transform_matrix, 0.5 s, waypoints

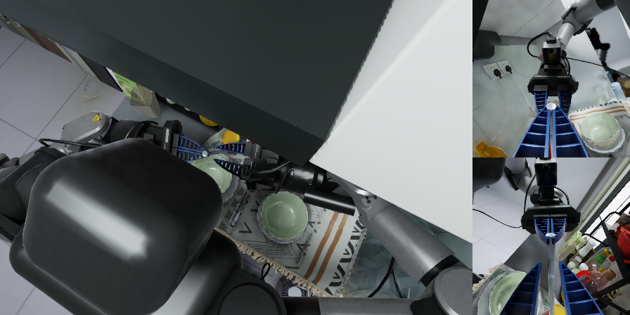R 252 5 312, -19 94 -28, 85 30 44, 25. L 229 33 340, 24 -96 18, -85 -29 -44, 3. Camera 89 -132 963, 26 15 -96, 50 -87 0
right matrix: -0.494 0.848 -0.189 0.252 0.154 0.300 0.941 0.005 0.855 0.436 -0.279 0.312; gripper: 0.025
left matrix: -0.469 -0.850 0.238 0.229 0.045 -0.292 -0.955 0.033 0.882 -0.437 0.175 0.340; gripper: 0.003

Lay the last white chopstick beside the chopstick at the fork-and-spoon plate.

right matrix: -0.494 0.849 -0.188 0.251 0.154 0.299 0.942 0.018 0.855 0.437 -0.278 0.307
left matrix: -0.470 -0.850 0.238 0.229 0.044 -0.291 -0.956 0.033 0.882 -0.439 0.174 0.340; gripper: 0.000
